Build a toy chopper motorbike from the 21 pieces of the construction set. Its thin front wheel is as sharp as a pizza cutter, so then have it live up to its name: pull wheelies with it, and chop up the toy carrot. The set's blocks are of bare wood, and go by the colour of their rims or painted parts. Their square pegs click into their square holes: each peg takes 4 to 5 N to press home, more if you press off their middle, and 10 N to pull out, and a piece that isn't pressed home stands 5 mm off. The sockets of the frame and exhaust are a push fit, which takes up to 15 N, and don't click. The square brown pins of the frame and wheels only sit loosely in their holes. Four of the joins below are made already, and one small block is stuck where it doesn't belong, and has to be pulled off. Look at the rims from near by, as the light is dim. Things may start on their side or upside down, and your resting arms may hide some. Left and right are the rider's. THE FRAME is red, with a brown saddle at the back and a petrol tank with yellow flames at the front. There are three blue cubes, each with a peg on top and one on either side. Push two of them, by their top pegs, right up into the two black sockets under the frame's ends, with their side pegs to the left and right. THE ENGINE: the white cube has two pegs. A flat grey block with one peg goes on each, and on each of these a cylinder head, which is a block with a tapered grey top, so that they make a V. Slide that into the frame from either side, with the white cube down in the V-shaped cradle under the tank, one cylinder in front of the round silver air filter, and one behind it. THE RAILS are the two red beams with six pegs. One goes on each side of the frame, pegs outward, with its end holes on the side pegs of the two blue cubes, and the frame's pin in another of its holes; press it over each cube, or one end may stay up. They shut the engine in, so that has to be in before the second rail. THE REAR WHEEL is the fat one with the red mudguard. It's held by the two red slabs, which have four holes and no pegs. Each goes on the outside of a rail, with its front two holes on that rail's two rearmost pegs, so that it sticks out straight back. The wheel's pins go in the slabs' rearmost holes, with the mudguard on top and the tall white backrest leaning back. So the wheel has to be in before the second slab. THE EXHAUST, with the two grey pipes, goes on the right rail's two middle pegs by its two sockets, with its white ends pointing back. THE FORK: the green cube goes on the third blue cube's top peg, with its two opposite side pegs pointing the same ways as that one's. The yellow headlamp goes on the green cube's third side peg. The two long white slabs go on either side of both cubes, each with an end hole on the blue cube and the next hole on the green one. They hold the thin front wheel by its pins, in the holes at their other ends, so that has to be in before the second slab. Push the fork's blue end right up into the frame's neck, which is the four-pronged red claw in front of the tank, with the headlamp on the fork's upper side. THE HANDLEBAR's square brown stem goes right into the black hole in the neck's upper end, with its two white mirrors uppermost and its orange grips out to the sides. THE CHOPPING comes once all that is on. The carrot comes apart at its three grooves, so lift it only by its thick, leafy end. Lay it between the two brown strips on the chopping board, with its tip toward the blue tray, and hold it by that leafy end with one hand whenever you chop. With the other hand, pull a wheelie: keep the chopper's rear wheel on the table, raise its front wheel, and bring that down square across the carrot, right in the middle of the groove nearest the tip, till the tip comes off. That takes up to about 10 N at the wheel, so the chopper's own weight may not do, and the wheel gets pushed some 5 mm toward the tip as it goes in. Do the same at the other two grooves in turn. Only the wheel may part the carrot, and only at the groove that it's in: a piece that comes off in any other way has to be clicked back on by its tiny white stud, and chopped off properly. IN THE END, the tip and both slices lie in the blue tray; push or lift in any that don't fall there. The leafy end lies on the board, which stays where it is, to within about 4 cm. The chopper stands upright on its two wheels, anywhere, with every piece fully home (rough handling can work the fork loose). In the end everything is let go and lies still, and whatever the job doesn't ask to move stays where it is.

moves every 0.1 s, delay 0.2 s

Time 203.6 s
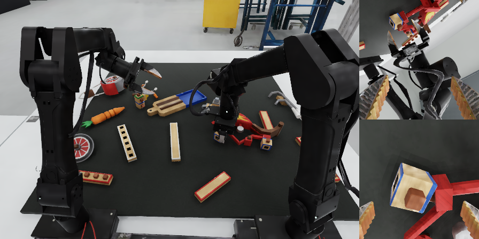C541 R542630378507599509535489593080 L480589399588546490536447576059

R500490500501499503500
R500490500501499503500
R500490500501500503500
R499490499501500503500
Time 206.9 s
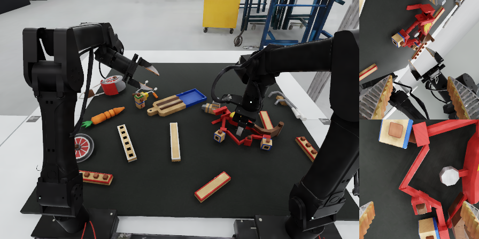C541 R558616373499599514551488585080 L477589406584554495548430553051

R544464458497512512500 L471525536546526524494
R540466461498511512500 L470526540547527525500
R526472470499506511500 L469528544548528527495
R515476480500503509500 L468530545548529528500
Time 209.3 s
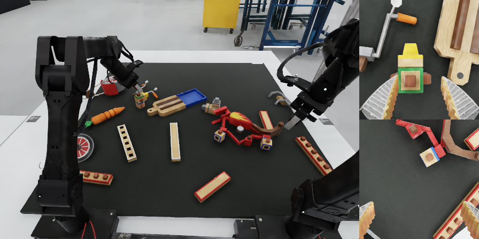C541 R583595355484597519572498569080 L455617434539586532569496428040

L495503509504499504500
L495503509504499504500
L496503508503500503500
L498503505502500502500
L499502503
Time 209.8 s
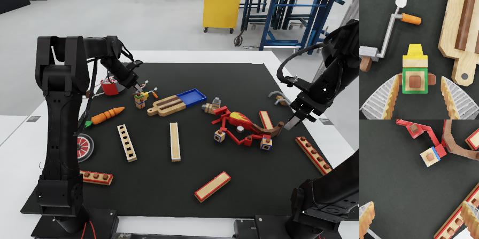C541 R583595355484597518572499569080 L454617435537586535570499428040

L500500503
L500500502
hold
hold
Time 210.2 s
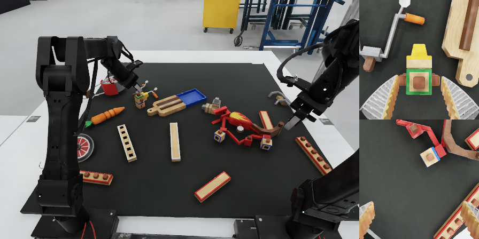C541 R583595355484597518572499569080 L453618436536586535570500428040

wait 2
L501503503
L503505504
L506511507
L509516509
L510518511
L511517511
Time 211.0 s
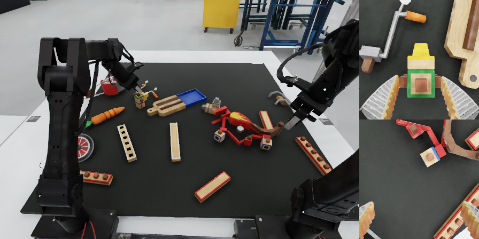C541 R583595355484597518572499569080 L453622437536587534570500428040

L512509509
L512504510
L511502509502499499500
L510505508
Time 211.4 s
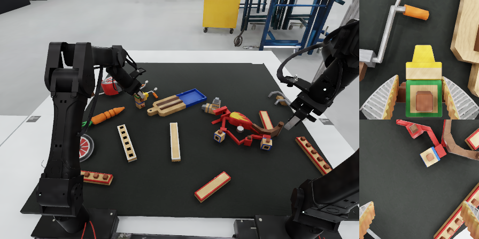C541 R583595355484597518572499569080 L455628438536587534569500428040

L509505508
L508505506
L507506506
L506505504
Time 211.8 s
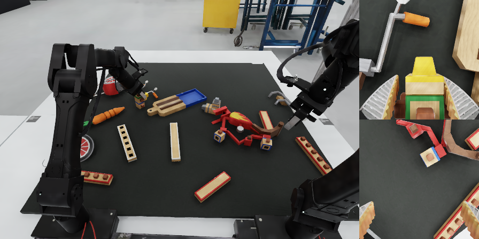C541 R583595355484597518572499569080 L457630441536586536569501428040

L506505504
L506506503
L505505502
L504504501
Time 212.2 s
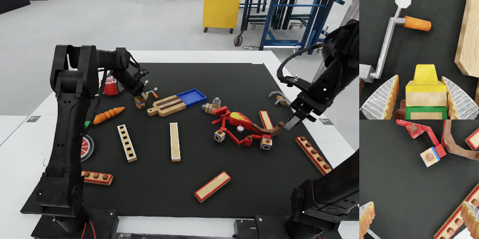C541 R583595355484597518572499569080 L458631442536586536569501428040

L503503500
L503503500
L503502499
L502502499
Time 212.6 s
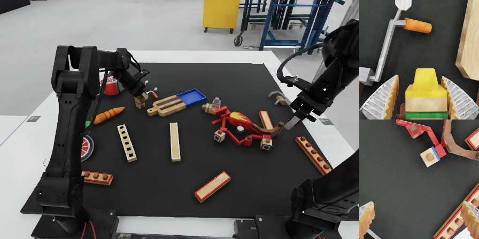C541 R583595355484597518572499569080 L458632442536586536569501428040

L502502499
L502502499
L502502499
L502502499
L502501499
L502501498
L501500498
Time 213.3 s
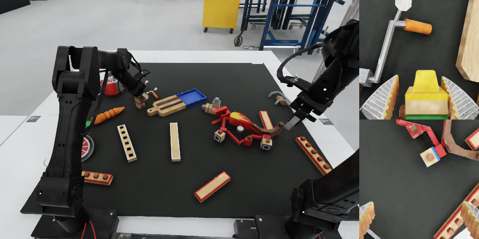C541 R583595355484597518572499569080 L458632443536586536570501428040

L501500498
L501500498
L501500498
L501500498
L500499498
L500499498
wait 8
L500499499500500500460
L500499499500500500460
L500499500500500500471
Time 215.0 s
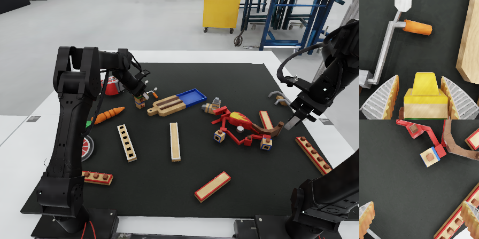C541 R583595355484597518572499569080 L459632443536586536570501428030

L500499500500500500471
L500499500500500500471
L500495500
L500491500
L501478496500497500490
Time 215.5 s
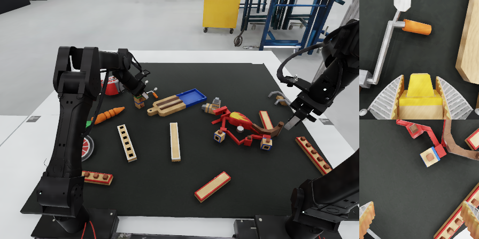C541 R583595355484597518572499569080 L459632443536586536570501428030

L503465494500496500490
L508454479500487501490
L512444463499478502490
L517446447501468502490
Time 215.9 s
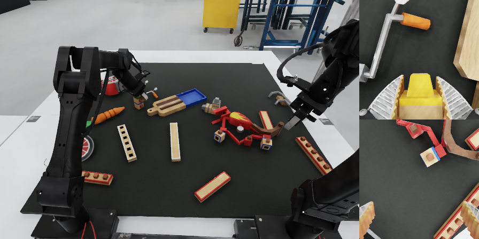C541 R583595355484597518572499569080 L459632440533589533573498432030

L518454443505460501490
L514476445509455499490
L510494452513452498490
L504503471516458497490
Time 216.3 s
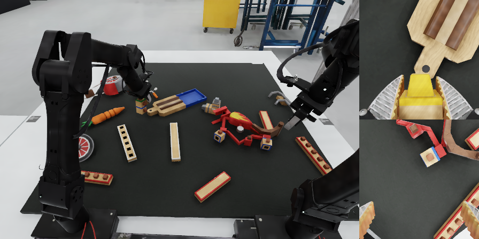C541 R583595355484597518572499569080 L466623415518593533590498456030

L501503487518465496490
L498494507518475495490
L498488515517483495490
L499480519516490495490
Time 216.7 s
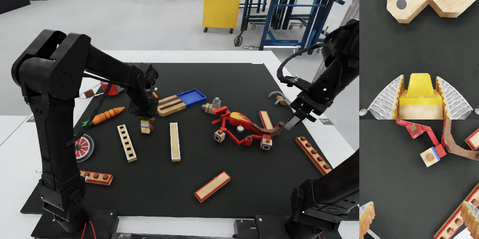C541 R583595355484597518572499569080 L468633400503592538599503487030

L500481515513494496490
L501481511511497497490
L501481511510498497490
L501482509509498498490
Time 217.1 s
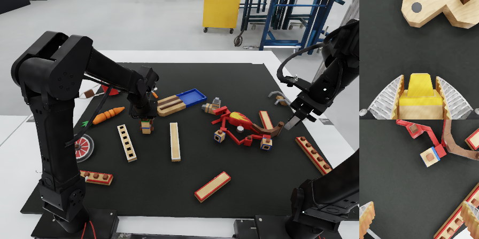C541 R583595355484597518572499569080 L468633403501590544600501495030

L501482508509499498490
L501482508509499498490
L501482508509499498490
L501482508509499498490
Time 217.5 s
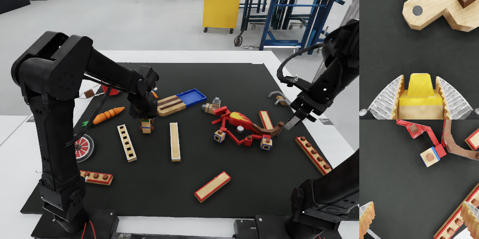C541 R583595355484597518572499569080 L468633403501590544600501496030

L501482508509499498490
L501482508508499498490
L501482508508499498490
L501482508508500498490
L501482508508500498490
L501482508508500498490
L501482508508500498490
L501482508508500498490
L500484507508500498490
L500488506506499499490
L500494504504499499490
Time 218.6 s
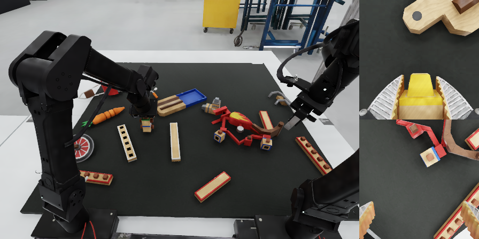C541 R583595355484597518572499569080 L468631404502588547600500496030

L499498502
hold
hold
L499498502
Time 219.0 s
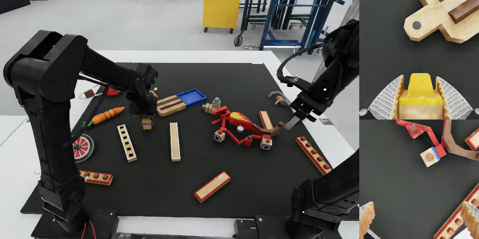C541 R583595355484597518572499569080 L468629405503587550600499496030

L500498502
L499501501
L499503501
L499507501
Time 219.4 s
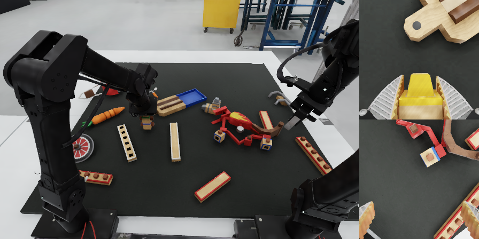C541 R583595355484597518572499569080 L468629405503586550600499496030

L499508502500500500490
L500509502
L499512501
L499515501
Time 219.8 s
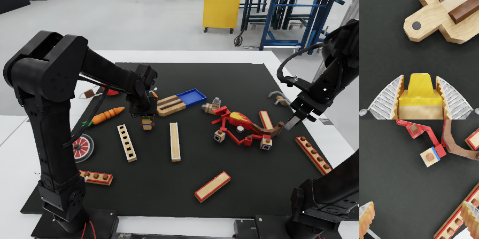C541 R583595355484597518572499569080 L468629405503586551600499496030

L498515500
L498514500
L498515499
L498515498497500501490
